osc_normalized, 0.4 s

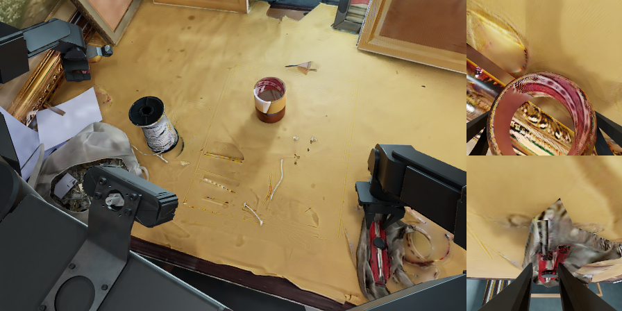R 455 -286 30, -44 -18 -88, 37 -93 1, 28. L 544 673 46, 5 57 -82, -70 -56 -44, 99. Base. Camera 169 -177 759, 37 31 -88, 47 -88 -11

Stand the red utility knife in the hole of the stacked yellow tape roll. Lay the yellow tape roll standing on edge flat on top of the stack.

[-0.002, 0.002, -0.025, 0.000, 0.000, 0.000, 0.42, 0.000, 0.000, 0.000, 0.000, 0.000, 0.000, -1.00, 0.000, 0.000, 0.000]
